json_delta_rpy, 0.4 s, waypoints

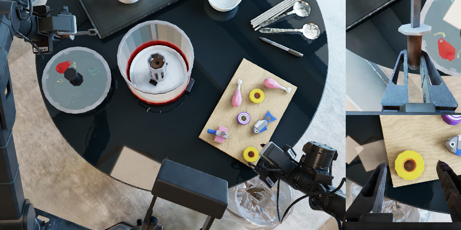R 351 -198 64, 23 61 -76, 94 -35 1, 59. L 462 426 163, 31 -14 -94, -90 -37 -24, 15. Camera 239 19 960, 15 6 -99, 34 -94 0

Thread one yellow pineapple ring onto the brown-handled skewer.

{"right": {"position": {"x": -9.9, "y": -20.0, "z": -5.1}, "rotation": {"roll": -0.5, "pitch": 0.6, "yaw": -4.0}, "grip": 0.59}, "left": {"position": {"x": -16.4, "y": -44.2, "z": 34.2}, "rotation": {"roll": -5.7, "pitch": -1.7, "yaw": -1.8}, "grip": 0.00}}
